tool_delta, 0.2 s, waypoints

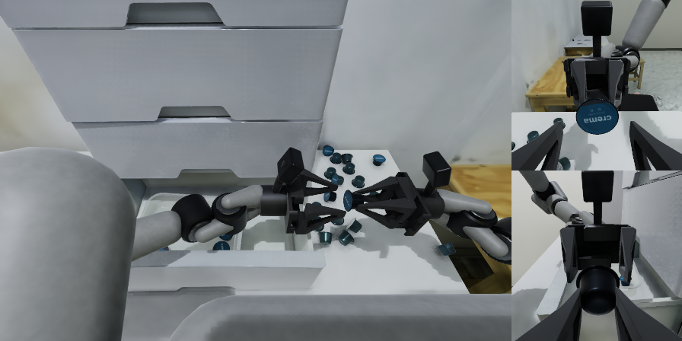R 190 366 278, -100 -6 0, 0 0 100, 26. L 143 364 279, 100 0 0, 0 0 -100, 56. Base. Camera 589, 0 72 70, 100 0 0

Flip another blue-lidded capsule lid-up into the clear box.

R500500500500500500498 L499500505500500500499 B500500500
